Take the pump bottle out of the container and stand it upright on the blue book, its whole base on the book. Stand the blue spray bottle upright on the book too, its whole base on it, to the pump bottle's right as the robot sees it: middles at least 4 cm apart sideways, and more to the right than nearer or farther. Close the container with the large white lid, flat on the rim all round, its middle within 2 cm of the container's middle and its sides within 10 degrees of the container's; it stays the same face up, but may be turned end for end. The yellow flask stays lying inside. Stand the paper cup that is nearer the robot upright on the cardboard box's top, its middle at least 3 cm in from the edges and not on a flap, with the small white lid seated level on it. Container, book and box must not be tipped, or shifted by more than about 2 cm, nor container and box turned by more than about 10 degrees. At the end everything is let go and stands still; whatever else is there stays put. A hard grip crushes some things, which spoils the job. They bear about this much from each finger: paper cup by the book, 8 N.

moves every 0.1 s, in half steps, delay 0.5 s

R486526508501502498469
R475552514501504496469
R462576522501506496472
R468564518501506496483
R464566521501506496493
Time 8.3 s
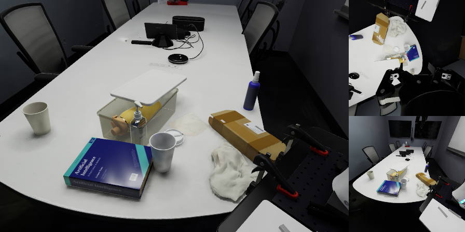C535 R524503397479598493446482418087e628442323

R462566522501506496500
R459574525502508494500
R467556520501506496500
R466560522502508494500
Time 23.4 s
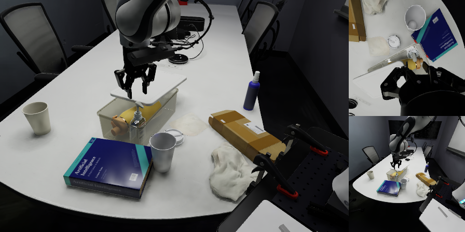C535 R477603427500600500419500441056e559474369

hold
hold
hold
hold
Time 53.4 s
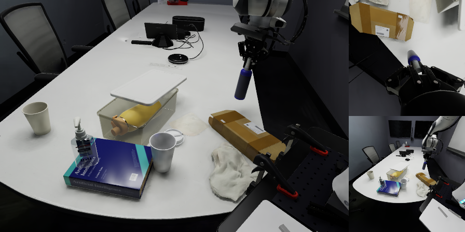C535 R585598484497600503435496576024e587466385

R460458459496512494490
R456458458496512494490
R454458457496514494490
R447456454496516494490
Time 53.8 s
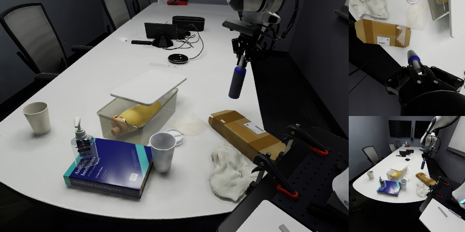C535 R575593479498600502439497579024e585462379

R458462463496514494490
R455462462496514494490
R453462459496514492490
R446462456498516493490
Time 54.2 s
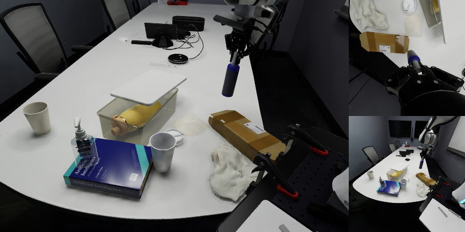C535 R566588472497600502443497582024e585458373

R456466464498514493490
R452470463498514493490
R450470462498516493490
R445470458498516493490
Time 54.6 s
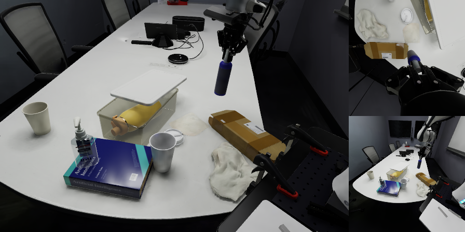C535 R556583466497600501447497585024e584455368

R457474467498514493490
R453476465498514493490
R449478464498516493490
R440478460498516493490
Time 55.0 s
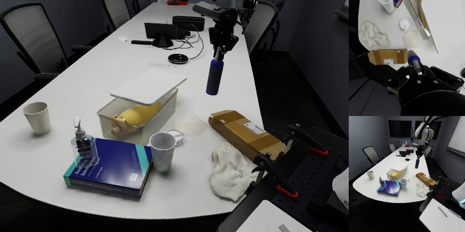C535 R546579460497600501452497588024e584453364

R450482468499514491490
R446480467499514491490
R442480467499514491490
R434476466498516493490
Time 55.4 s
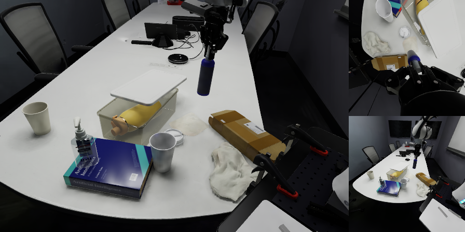C535 R536577454497600501457498590024e583452360

R445478477500514494490
R441476476501514492490
R437478474501514492490
R428476471501516492490
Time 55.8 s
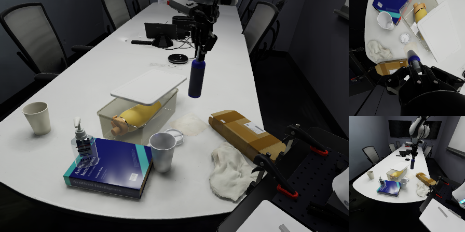C535 R526576447497600500462499592024e582452358

R439480479501514492490
R438484479501514492490
R435488480502516490490
R426492476502518490490
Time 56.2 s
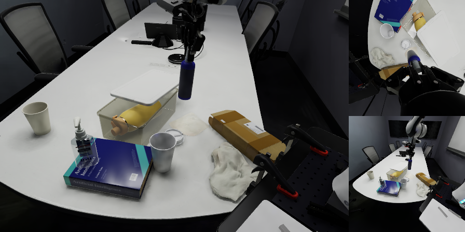C535 R517574440497600500466499594024e580452355

R437496485502514490490
R432502483502514490490
R430506482502516490490
R419508478502518490490
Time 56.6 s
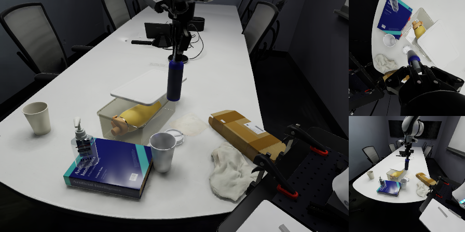C535 R506571434496600500471499596024e578452353

R431508485502516490490
R425514483501514492490
R422518479501516492490
R414520474501516492490
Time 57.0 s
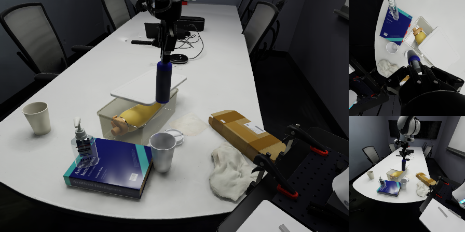C535 R497571427496600500477500597024e575453352

R424518480500514494490
R421520477500514494490
R419524476500516494490
R412526471500518494490
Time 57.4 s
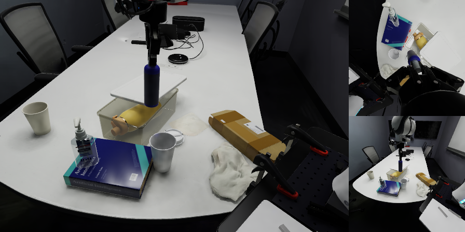C535 R487572422498600500481499598024e570456351

R423524477500516494490
R419526476500516494490
R417528475500516496490
R409528470500518496490
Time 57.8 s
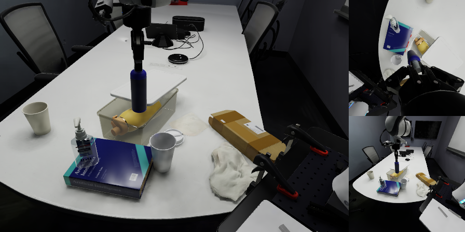C535 R477574416498600501486499599024e565459349

R423526477500516496490
R423536477500516494490
R424546476498516493490
R418556473498516493490
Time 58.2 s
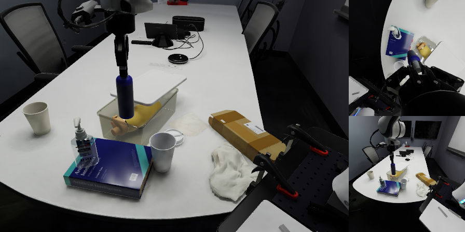C535 R467577410498600501491499600024e559464348

R434548482500514494490
R452566492500510494490
R470576501500508496490
R480582507500506496490
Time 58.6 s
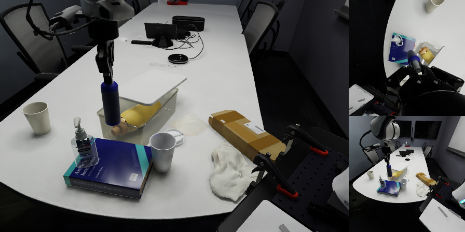C535 R457580405498600501496499600024e553469347

R481578510501506498490e461560500
R481564512e466554500
R480554514
R480542514
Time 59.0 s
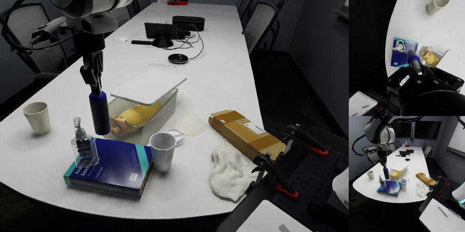C535 R451587401500600500499500600024e548476347

R480536514
R482534513
R482532513
R484532513
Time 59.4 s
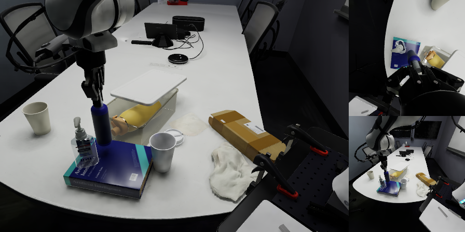C535 R451597401500600499502501600024e545481347

R484532513
R485532511
R483526511
R483520511
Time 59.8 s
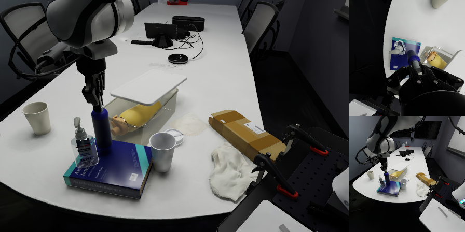C535 R451600401500600499502501600024e544483347

R483516511
R483514511
R483514511
R488512510
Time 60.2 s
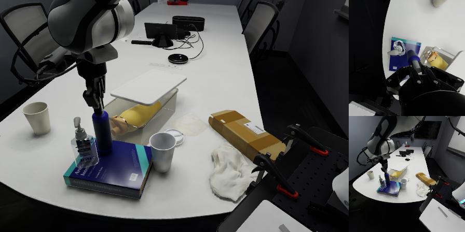C535 R451603401501600500502500600024e543484347

R492510510
R496506505
hold
R504500500
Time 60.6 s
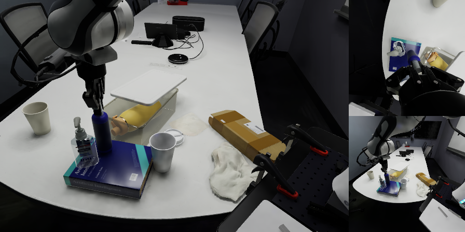C535 R450603401500600500502500600024e542485347

R505500498
R507500498
R505500498
R505500498
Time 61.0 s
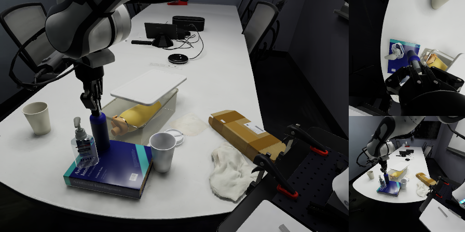C535 R448605403500600501502499600024e541488347

R505500498
R505500498
R505500498
R505500498
R505500498
R505500498
R504500500
R503500499
R503500499
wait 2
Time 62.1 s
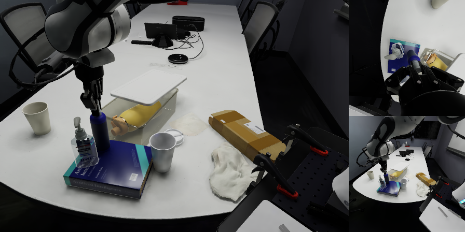C535 R448605403500600501502499600024e541488347

R503500499500500500525
R503500499500500500525
R503500499500500500525
R500498500500500500517
R497496501500500500507
R497496501
R496496500
R496496500
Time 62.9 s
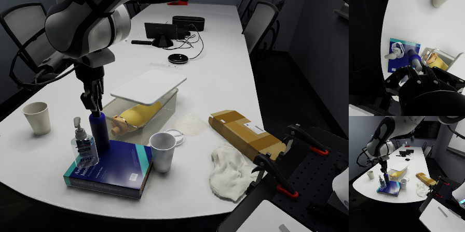C535 R449605402501600500502500600042e541488347

R496496500
R496496500
R497496501
hold
R506454500
R513410500
R539404498494512511500
R567414493490522522500
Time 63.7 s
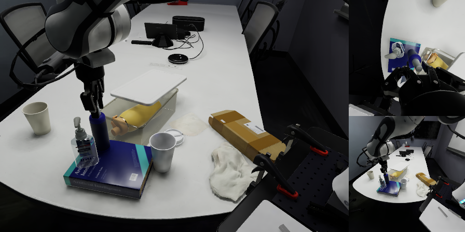C535 R449605402501600500502500600050e541487347

R596446483483530528500
R613470478482534532500
R598488477486526525500
R595494480486526527500
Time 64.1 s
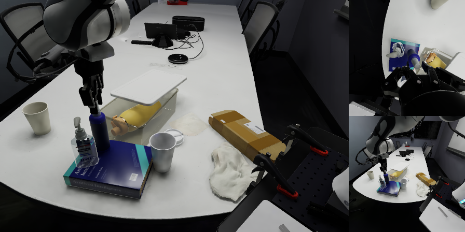C535 R448597403499600499503501600050e544483347

R590494483484528530500
R593496497483532534490
R602496513482536536490
R602500530483536534493
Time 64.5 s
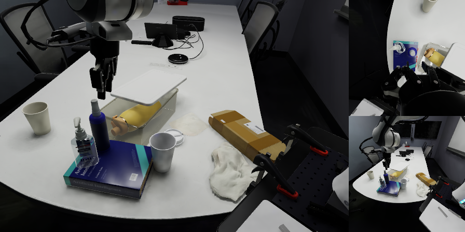C535 R460589404486599493518510598050e553470347

R600504540484536532500
R578504531491526524500
R569508539492524522500
R565514544492526522500
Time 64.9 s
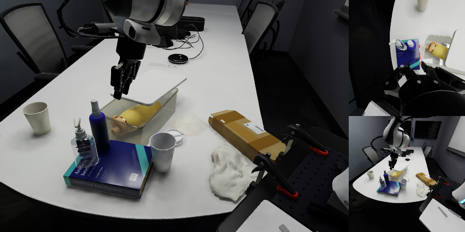C535 R471590404470594486530524592039e562462350

R557516541493524519500
R565522548490526520500
R566524552487528523500
R555522542489522519500
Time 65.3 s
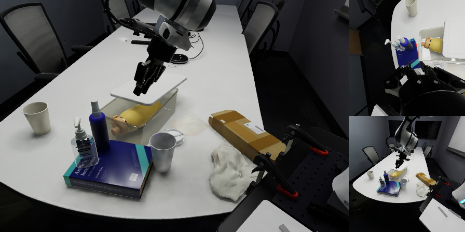C535 R482590410453587483539537584039e570458356

R559528548488524521500
R559534552485526522500
R551534541487522518500
R559540548487524518500
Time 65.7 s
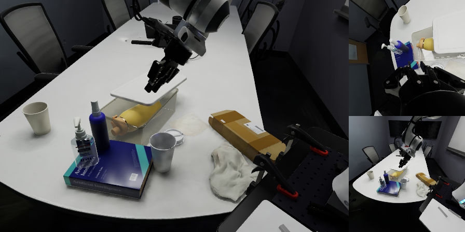C535 R490592418441580486545547576039e573457360

R563542554486528520500
R554538544487524517500
R560542550487526518500
R565544554484528520500
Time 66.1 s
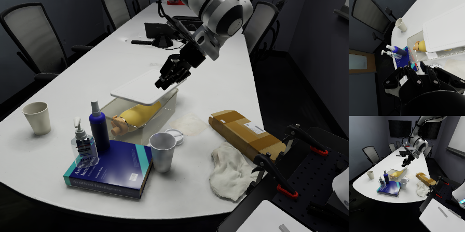C535 R497593426430570489547558566039e576459366

R555540546487524517500
R562544551485524518500
R562546557484528520500
R551544547485524516500
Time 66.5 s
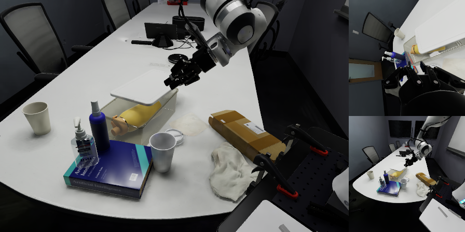C535 R504596434421561493547568556039e578461372

R552550556485526518500
R551554562483528522500
R550558572479534526500
R551566581477536528500
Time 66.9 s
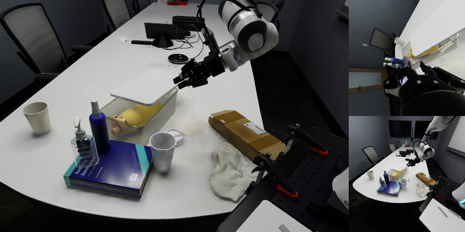C535 R511598442413550500545578545039e580465379

R545572585474536529500
R534576585472536528500
R518566560478526519500
R510568559477524521500
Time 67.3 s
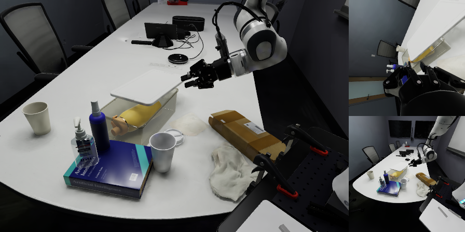C535 R518600451408538509539586533039e582471387

R503566565476526523500
R501560554478522519500
R502566558478524519500
R500568558478522519500
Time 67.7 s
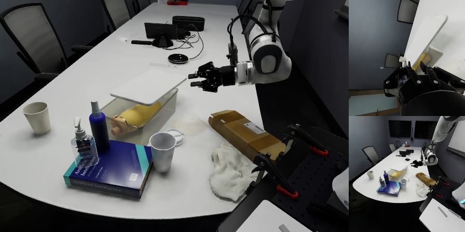C535 R524605464406525523529594520039e585481395

R498566557478522519500e518580537
R498560540482516515500e517564530
R498556533482514513500
R500552530483514511500
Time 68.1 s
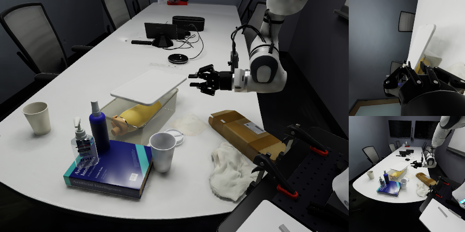C535 R524609473407516532520597510039e586490401

R498550527484512509500
R499550521484512509500
R498548516485510507500
R500548513485510505500
